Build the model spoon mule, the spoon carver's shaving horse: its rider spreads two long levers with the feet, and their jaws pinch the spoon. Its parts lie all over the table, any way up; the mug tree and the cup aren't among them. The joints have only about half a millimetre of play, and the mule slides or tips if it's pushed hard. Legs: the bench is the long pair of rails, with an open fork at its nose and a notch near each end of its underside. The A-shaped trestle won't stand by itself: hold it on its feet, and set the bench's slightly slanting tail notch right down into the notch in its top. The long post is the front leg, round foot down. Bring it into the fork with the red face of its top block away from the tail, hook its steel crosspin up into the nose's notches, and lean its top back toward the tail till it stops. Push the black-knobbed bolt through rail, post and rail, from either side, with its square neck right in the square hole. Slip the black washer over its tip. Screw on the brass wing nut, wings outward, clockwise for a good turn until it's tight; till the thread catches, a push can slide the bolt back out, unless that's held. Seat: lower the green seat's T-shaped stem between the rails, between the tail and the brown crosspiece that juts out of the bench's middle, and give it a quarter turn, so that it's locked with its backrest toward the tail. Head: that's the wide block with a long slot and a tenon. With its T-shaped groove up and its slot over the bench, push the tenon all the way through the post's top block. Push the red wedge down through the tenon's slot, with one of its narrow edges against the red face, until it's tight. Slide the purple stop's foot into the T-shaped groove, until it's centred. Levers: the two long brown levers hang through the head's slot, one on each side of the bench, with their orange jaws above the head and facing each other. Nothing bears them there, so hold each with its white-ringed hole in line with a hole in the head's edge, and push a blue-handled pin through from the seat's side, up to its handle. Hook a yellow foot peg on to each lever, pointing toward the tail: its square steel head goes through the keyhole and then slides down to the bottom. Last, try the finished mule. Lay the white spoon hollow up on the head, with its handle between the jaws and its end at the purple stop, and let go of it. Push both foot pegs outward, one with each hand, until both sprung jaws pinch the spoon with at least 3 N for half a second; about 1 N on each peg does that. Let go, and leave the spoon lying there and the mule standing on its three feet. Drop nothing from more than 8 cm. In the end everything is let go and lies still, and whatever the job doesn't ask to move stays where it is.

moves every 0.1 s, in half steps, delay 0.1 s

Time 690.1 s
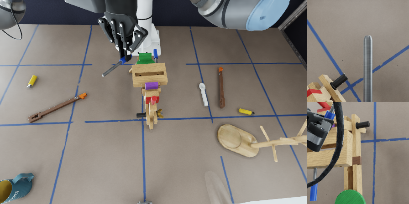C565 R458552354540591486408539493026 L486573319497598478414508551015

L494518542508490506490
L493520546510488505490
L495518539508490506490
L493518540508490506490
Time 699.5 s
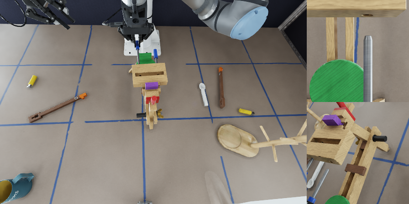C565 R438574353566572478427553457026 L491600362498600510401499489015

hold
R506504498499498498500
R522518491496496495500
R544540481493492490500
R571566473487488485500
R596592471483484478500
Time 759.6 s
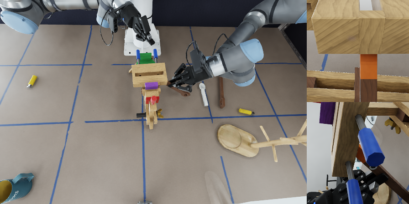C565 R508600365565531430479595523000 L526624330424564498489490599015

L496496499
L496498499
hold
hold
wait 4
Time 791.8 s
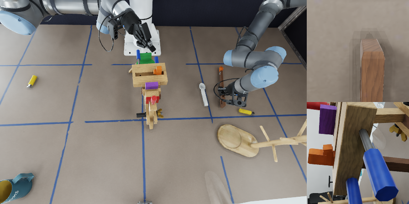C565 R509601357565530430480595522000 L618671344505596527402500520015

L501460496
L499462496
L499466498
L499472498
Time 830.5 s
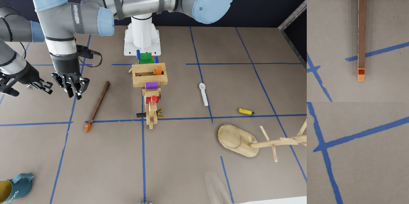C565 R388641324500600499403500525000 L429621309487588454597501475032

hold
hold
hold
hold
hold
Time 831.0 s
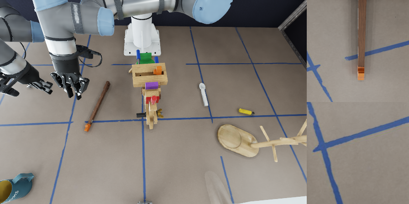C565 R388641324500600499403500525000 L429620309487588454597501475032

hold
L501504502
L501504502
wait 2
L507552529
L520640590
L528682621
L524656610
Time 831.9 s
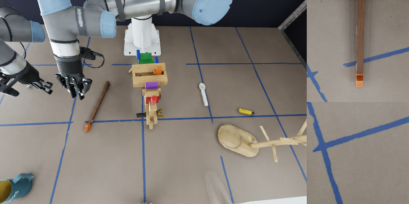C565 R388641324500600499403500525000 L430624310488588454597500475032

L518610580
L510560547
L503528524
L500512513
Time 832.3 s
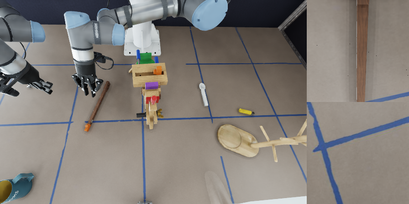C565 R388641324500600499403500525000 L433643323488588454597500475032

L498504507
L497500503
hold
hold
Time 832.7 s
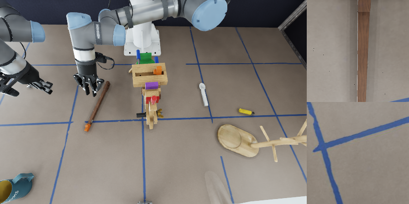C565 R388641324500600499403500525000 L433644324488588454597501475032

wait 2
L506546527
L522634587
L531680618
L532662607
L525616578
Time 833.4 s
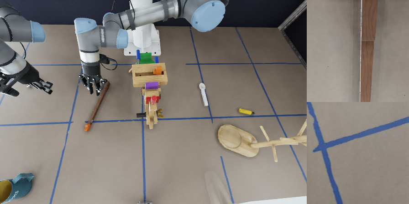C565 R388641324500600499403500525000 L434655331487588454597501475032

L516568545
L511536524
L507520510
L506510505
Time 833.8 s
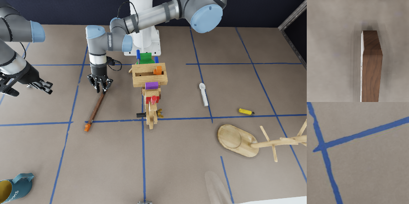C565 R388641324500600499403500525000 L436666339487588454597501475032

hold
hold
L499496496
L499494496
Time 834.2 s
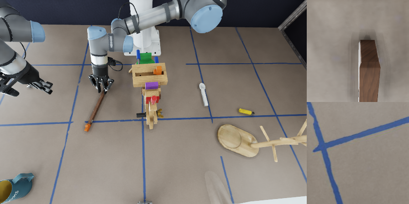C565 R388641324500600499403500525000 L437667340488588454597501475032

L499494496
L499494496
L497494497
L496494495
L497494497
L496496499
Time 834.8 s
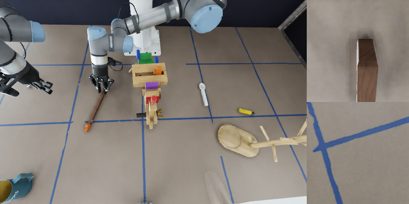C565 R388641324500600499403500525000 L437667339488588454597500475032

hold
hold
hold
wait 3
R500500500500500500532 L499508498
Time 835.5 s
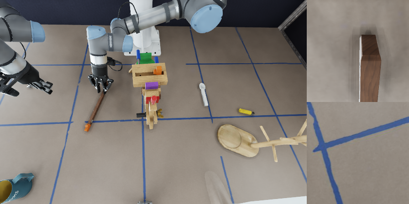C565 R388641324500600499403500525000 L437666339487588454597501475032

R500500500500500500532 L499512496
R500500500500500500532 L498518492
R500500500500500500531 L497522488
R500500500500500500516 L496526487
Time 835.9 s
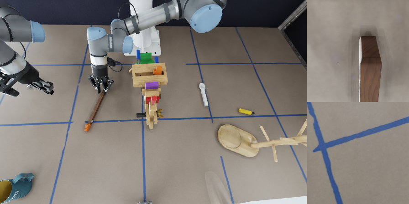C565 R388641324500600499403500525023 L437668339488588454597501475032

L495528483
L495524485
L496518487
L499514490
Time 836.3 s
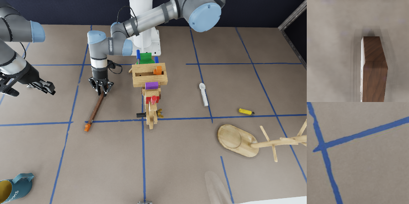C565 R388641324500600499403500525032 L436671337487588454597501475032

L500510492
L500506494
L500504494
L501502496500498500468
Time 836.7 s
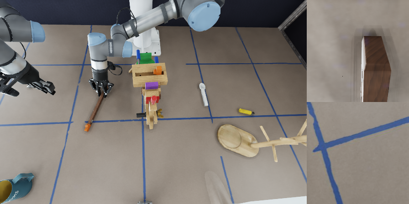C565 R388641324500600499403500525032 L436673337487588454597501475032

L501500496500498500468
L501500496500498500468
hold
L501498496500500500475
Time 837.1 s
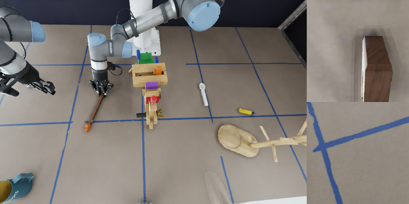C565 R388641324500600499403500525032 L436673336488588454597501475020

L501498498500500500486
L499498498500500500486
L500498500500500500486
hold
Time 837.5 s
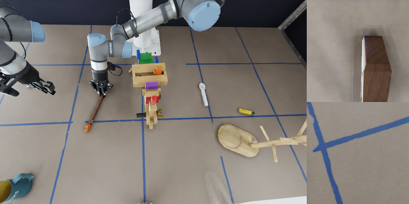C565 R388641324500600499403500525032 L436673336488588454597501476015

hold
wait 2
L501496502
L501490504
L501484504
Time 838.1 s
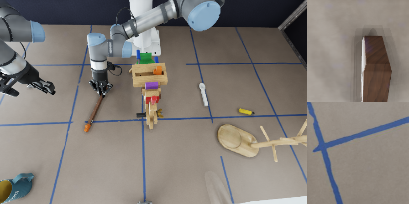C565 R388641324500600499403500525032 L436672336488588454597501476015

L503482503
L506482505
L505486503
L505486503
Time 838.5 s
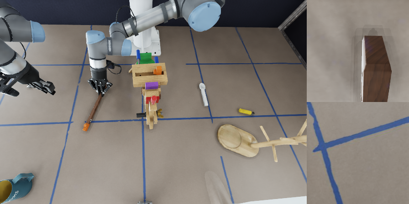C565 R388641324500600499403500525032 L435669336488588454597501475015

L505488503
L505488503
L507488502
L506490500
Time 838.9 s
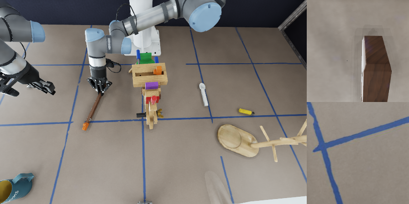C565 R388641324500600499403500525032 L435667337488588454597501475015

L506492500
L504494501
L504494501
L504496501
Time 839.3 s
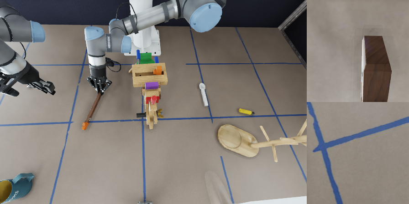C565 R388641324500600499403500525032 L435665337488588454597501475015

L504496501
L506496500
L506496500
L506496500
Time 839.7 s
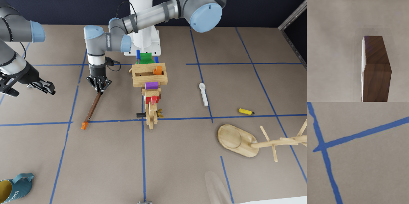C565 R388641324500600499403500525032 L435664337488588454597501475015

L504498501
L504498501
L504498501
L504498501
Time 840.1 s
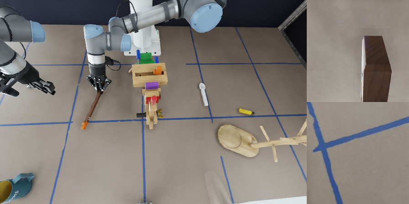C565 R388641324500600499403500525032 L435663337488588454597501475015

L504498501
L506498500
L506500500
L506500498
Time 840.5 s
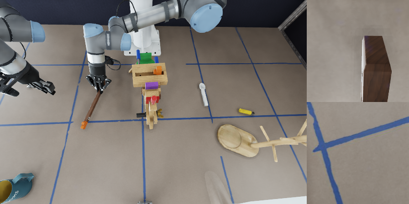C565 R388641324500600499403500525032 L435663337488588454597501475015

L504502499
L504504499
L504504499
L504504499
L504504499
L504504499
L504504501
L502504501
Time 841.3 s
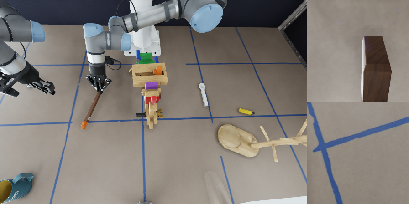C565 R388641324500600499403500525032 L436662337488588454597501475015

hold
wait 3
L496478499
L486424496
L481350493
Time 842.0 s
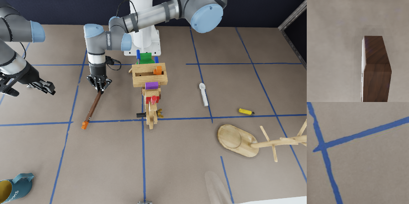C565 R388641324500600499403500525032 L436662337488588454597500476015

L483276492
L493228496
L498272499
L509284503
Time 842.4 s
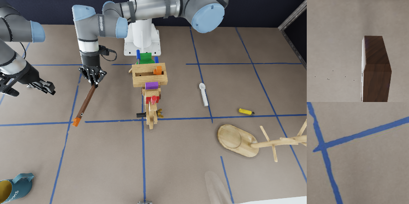C565 R388641324500600499403500525032 L435641337488588454597500476015

L514328506
L512378505
L507418504
L502452501
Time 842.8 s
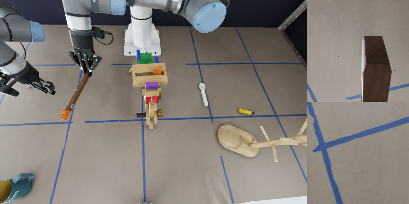C565 R388641324500600499403500525032 L436620337488588454597500476015

L500472500
L498482499
L498488499
L496490499
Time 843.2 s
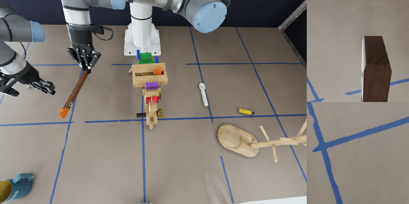C565 R388641324500600499403500525032 L437616337488588454597500476015

L498494499
hold
hold
hold
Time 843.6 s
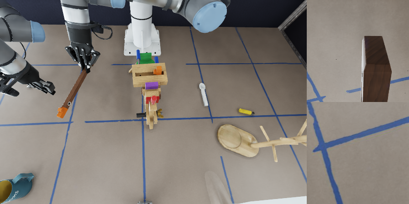C565 R388641324500600499403500525032 L436615337488588454597501476015

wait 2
L502500493501500502490
L509488474500498513490
L519470446500496529490
L536444418499494546490
L554414394498496563490
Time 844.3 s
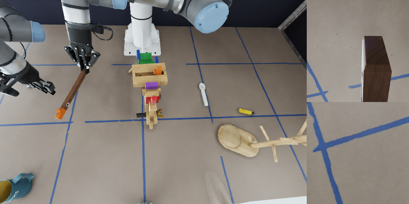C565 R388641324500600499403500525032 L437613334483587454597506476015

L575376382496498576490
L597340384493504583490
L620308398490512586490
L636288424487518583490
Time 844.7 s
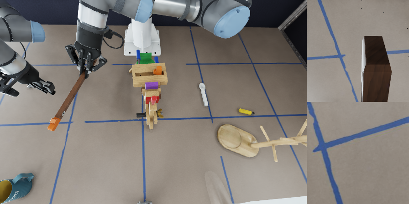C565 R388641324500600499403500525032 L444600320459578453591534477015

L611332452489516562490
L616334476487518556490
L613344495487520548490
L609356507487520541490
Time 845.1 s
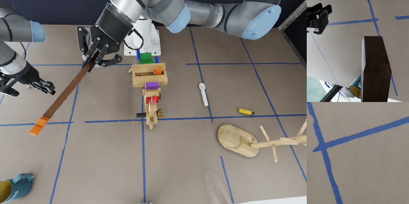C565 R388641324500600499403500525032 L458577313435559453575558469015

L591384512489518533490
L564422512494512521490
L540456509495508512490
L523478506498504507490
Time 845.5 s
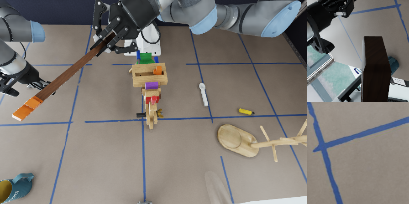C565 R388641324500600499403500525032 L468563314424547455564566461015

L513492502
L508498500
L506502500
L504502499
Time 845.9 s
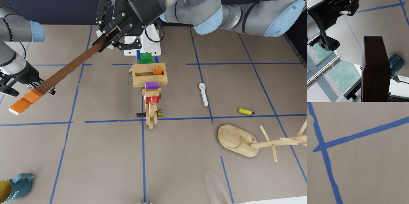C565 R388641324500600499403500525032 L471560314422545456561568459015

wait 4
L500502500
L507502502499502502490
L514504506498504507490
L526506509495508512490
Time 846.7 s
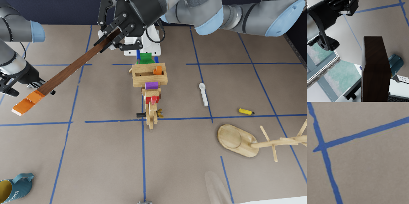C565 R388641324500600499403500525032 L471560314422544456561568459015

L540508515492512515490
L554510521489516520490
L571510529486520523490
L587512539485522527490
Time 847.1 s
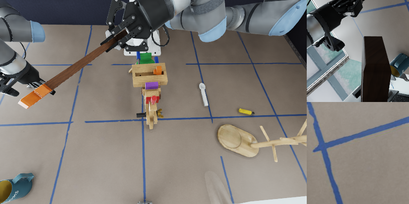C565 R388641324500600499403500525032 L475561316417538459555570455015

L604512548484524530490
L620512558482526530490
L633514569481528533490
L647514579478530532490
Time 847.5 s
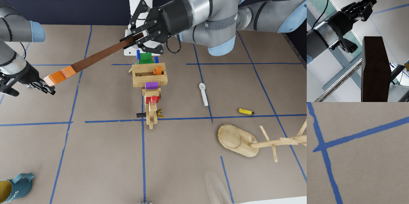C565 R388641324500600499403500525032 L487562321410525465541573445015

L658514591476530532490
L665516599476532532490
L671516606476530530490
L672516607477530528490
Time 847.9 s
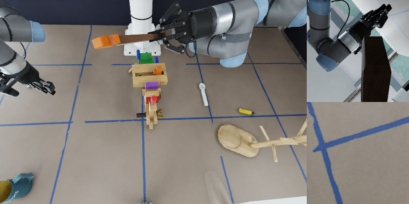C565 R388641324500600499403500525032 L505564332404510475524571434015

L668516609478528525490
L659516605480526523490
L646514598481524520490
L628514587484520517490
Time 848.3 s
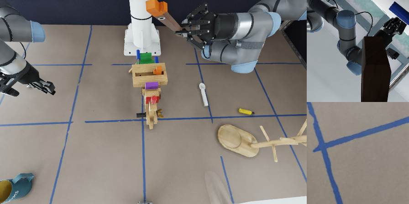C565 R388641324500600499403500525032 L525565344401497487508566426015

L605512571488516514490
L576508552490512509490
L550506533493508506490
L529504519497504503490
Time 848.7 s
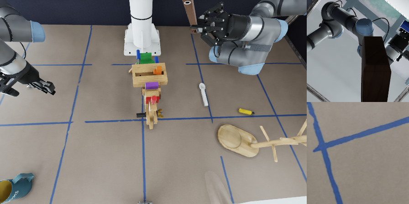C565 R388641324500600499403500525032 L538567353401490494498562422015

L515502510
L507502504
L503502503
L502500501
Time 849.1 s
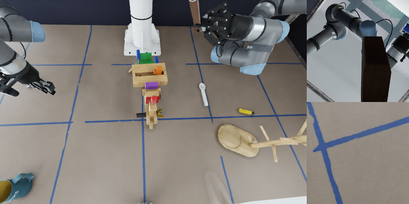C565 R388641324500600499403500525032 L541567355401489496497561421015

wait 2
R515492502495492497500
R556470513484474488500
R613436529465450475500
R668392552449430463500
R704352575438420452500
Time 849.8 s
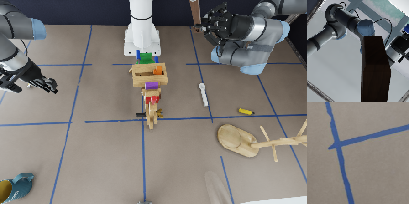C565 R394637325505600493401506516032 L541567355401489496497561421015

R666372565451436460500
R657362572452442458500
R621382564463456465500
R585412548474468474500
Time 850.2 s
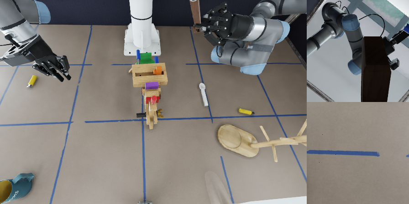C565 R415622333527593475404523484032 L541567355401489496497561421015

R553442532483480484500
R529468519491488492500
R513484509495494497500
R506494505
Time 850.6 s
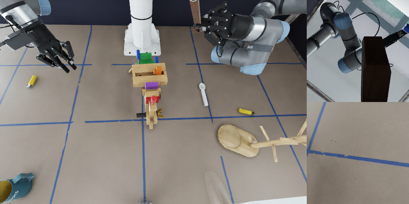C565 R423613337537588471409529472032 L541567355401489496497561421015

R503498503
hold
hold
hold
